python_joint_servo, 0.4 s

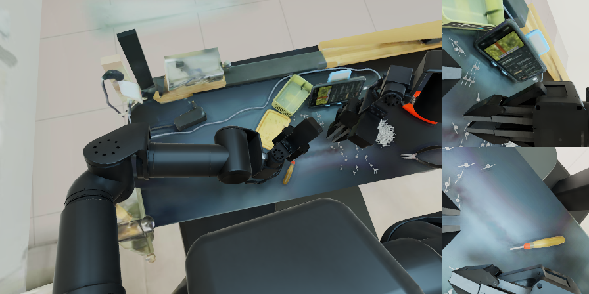R joints 72 -88 -48 -117 1 -22 67, 250 -328 66, -19 28 -94, 74 67 5, 12. L joints 117 171 73 -103 72 13 38, 285 -263 58, 36 -79 -50, -91 -41 -1, 0. Camera 152 32 748, 21 -5 -98, -24 -97 0
right.servo_j([1.258, -1.534, -0.837, -2.037, 0.024, -0.377, 1.165])
right.gripper.move(0.012)
left.servo_j([2.034, 2.992, 1.275, -1.804, 1.260, 0.234, 0.661])
left.gripper.move(0.000)

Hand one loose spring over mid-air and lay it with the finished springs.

right.servo_j([1.302, -1.316, -0.820, -2.270, 0.600, -0.614, 1.113])
right.gripper.move(0.011)
left.servo_j([2.084, 3.015, 1.291, -1.652, 1.207, 0.211, 0.554])
